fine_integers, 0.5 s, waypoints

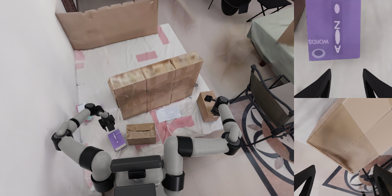R 402 -577 173, 7 -13 -99, 75 -65 14, 85. L 359 217 113, -36 -3 -93, -42 90 14, 45. Camera -116 -43 1228, 54 -3 -84, -9 -100 -2
40239,-57695,17292,27202,12376,157,8460,35859,21738,11282,6399,-26970,-783,4468

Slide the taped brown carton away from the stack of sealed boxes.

37383,-59943,16058,28554,9261,903,8969,35852,21697,11226,6426,-26939,-837,4434
